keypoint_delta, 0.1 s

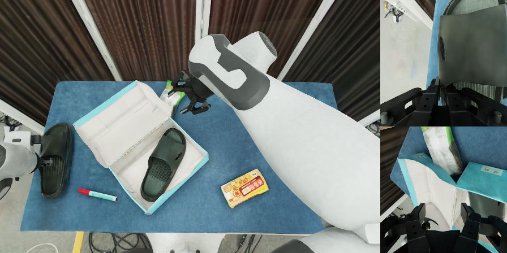R -45 674 348, -66 75 -6, 59 47 -66, 55. L -539 817 182, -26 95 18, 96 24 11, 5. Camera 868, -1 93 36, 100 1 0

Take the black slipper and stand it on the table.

R500500500497497502502501496 L500502501496498499505500500
